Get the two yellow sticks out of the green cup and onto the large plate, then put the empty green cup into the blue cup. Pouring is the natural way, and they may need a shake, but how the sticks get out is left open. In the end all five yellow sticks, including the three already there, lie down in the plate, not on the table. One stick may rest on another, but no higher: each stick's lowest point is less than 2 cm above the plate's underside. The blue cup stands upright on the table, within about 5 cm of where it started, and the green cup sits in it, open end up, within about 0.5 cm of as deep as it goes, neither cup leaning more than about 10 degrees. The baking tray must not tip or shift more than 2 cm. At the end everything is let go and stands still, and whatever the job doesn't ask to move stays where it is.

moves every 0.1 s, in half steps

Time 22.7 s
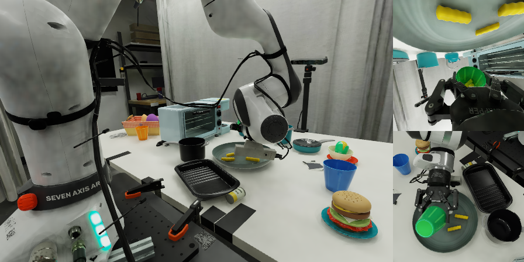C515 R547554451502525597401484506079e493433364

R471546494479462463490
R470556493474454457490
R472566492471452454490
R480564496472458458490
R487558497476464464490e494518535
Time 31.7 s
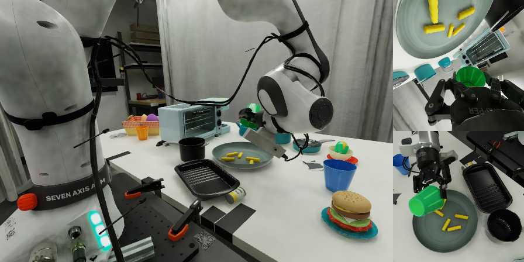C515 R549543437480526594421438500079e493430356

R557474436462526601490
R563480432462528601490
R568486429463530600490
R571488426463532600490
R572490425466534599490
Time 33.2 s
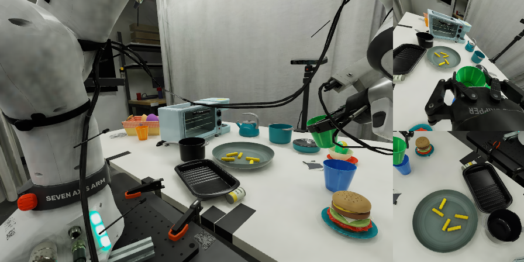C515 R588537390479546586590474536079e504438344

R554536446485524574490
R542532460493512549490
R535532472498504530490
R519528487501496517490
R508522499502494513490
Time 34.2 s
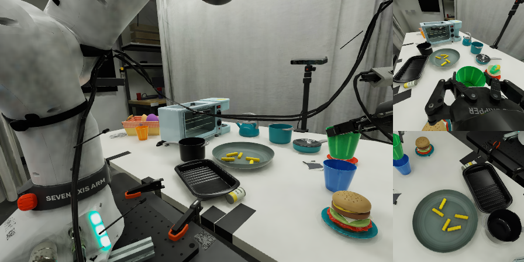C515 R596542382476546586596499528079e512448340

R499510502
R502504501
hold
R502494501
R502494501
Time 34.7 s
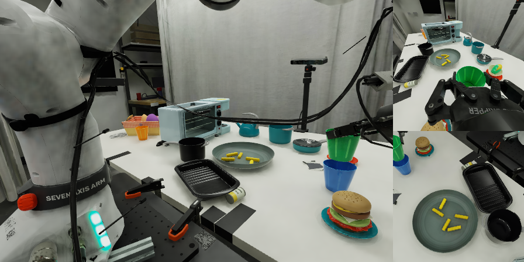C515 R596543382474545586596500529079e513450340

R499496502
R497496500
R497498500
R497498500
R497498500
R497498500
R497498500
R497498500
R497498500
R497498500
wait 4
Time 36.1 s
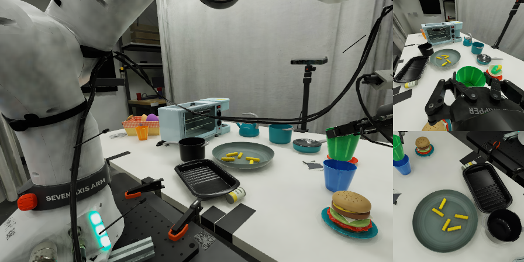C515 R595542382475544586596500528079e513449340

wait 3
R500514506
R498526509
R498552509
R501570508
R503570505
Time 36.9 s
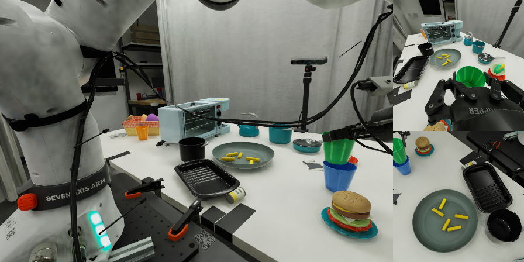C515 R594547383474544586596502528079e513450340

R507570504
R512562502
R514566496
R514554499
R517544501
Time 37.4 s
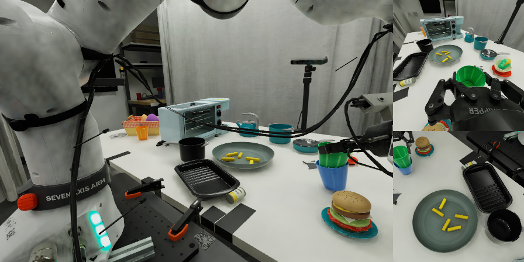C515 R592555383474545586596503528079e515454341

R521536502
R521536502
R520540501
R520544501
R520544501
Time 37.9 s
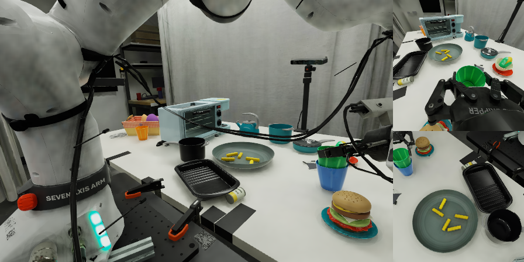C515 R592558383474545585596503528079e516456341

R520536501
R521528500
R521520500502500494490
R523516501502500494490
R523516501504500495490
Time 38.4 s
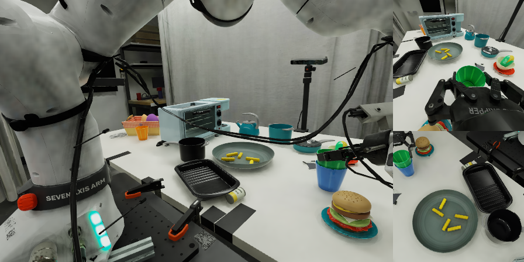C515 R592560384473545585596502529079e516457341

R521516500
R517516499
R513512498
R507508498
R503508497
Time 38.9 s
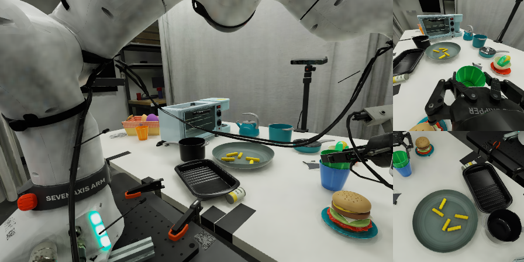C515 R595561384475544586596500528079e517460340

R498508499
R496508499
R494508498
R494508498500500500514
R494508498500500500510
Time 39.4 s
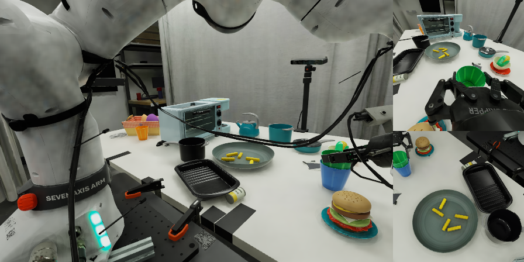C515 R595561384475544586596500528081e517461340

R494508498499500502510
R494506498
hold
R500492500
R500490500
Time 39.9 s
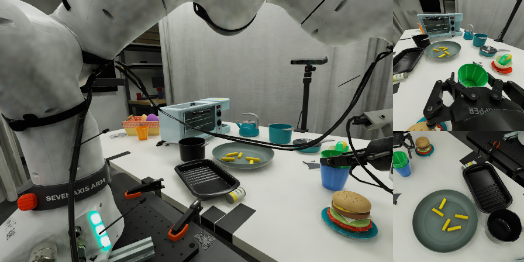C515 R595563383474544586596500528088e518461340

R500492500
R497492500
R497494500
R497494500
R497488497
R498484493
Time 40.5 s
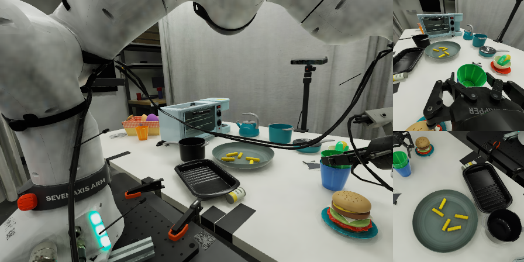C515 R596562383475544586596500528088e518461340

R499470483
R501458474
R502442457
R504428443
R504422430
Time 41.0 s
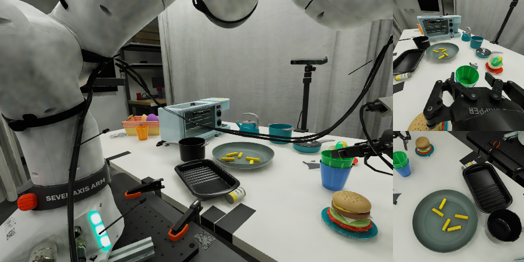C515 R599554377477545586596498527088e517458338

R505422423500496506500
R503438434499494504500
R499456449499494504500
R492478472498494506500
R489494488499494507500
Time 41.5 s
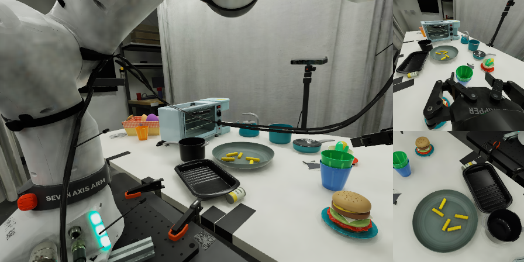C515 R601543367478544587597497526088e516455333

R487502497499494507500
R486502498498494506500
R486504498498494506500
R486504498498494506500
R490502499499494504500
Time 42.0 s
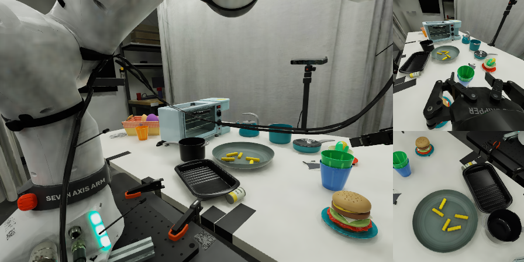C515 R600543367476545586596499527088e516455333

R496502499
hold
R501504498
R501504498
hold
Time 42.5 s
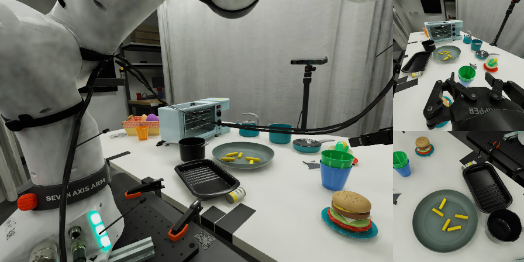C515 R600544367474545586596500529088e516455333

hold
hold
hold
hold
hold
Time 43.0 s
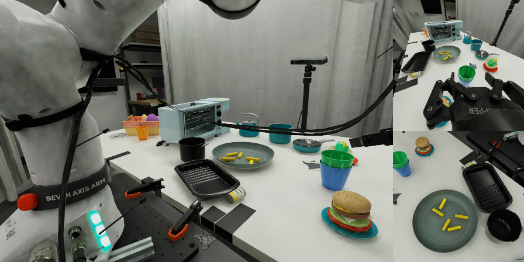C515 R600544367474544586596500529088e516456332

hold
hold
hold
hold
hold
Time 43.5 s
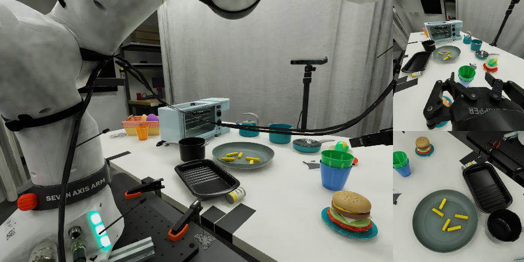C515 R600544367474544586596500529088e516456332

hold
hold
hold
hold
hold
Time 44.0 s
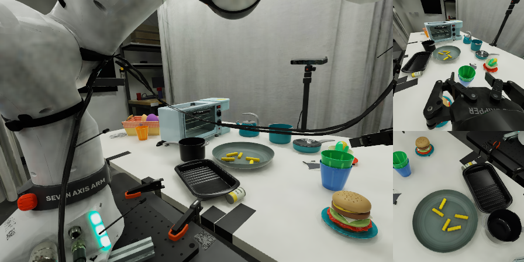C515 R600544367474544586596500529088e516456332

done
